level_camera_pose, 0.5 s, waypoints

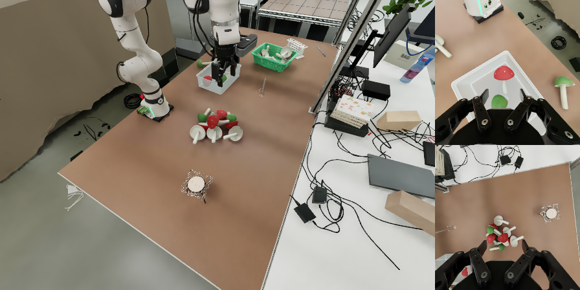R 28 417 636, 5 100 -1, -61 3 -79, 88. L -39 703 1314, -37 92 -11, -39 -5 92, 80. Camera 874, -2 80 59, 100 2 0
R507604409505600499439503421088 L490676579463592489461495592080

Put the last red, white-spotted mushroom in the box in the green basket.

L492677577464592489459495591080
